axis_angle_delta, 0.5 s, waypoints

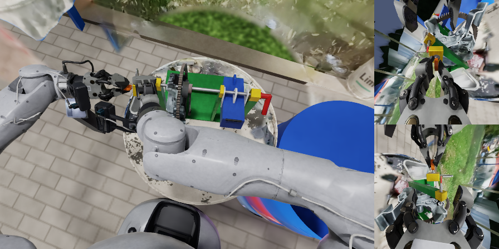R 437 182 267, 60 52 -61, 66 10 74, 91. L 458 252 224, 29 -95 -8, -64 -13 -76, 8. Camera 233 -4 805, 27 8 -96, 28 -96 0

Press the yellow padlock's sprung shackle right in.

right position: 0.0 0.0 0.0; gripper: 9.2
left position: 0.2 -0.8 0.0; rotation: -0.90 0.06 -0.44 0.2; gripper: 0.0
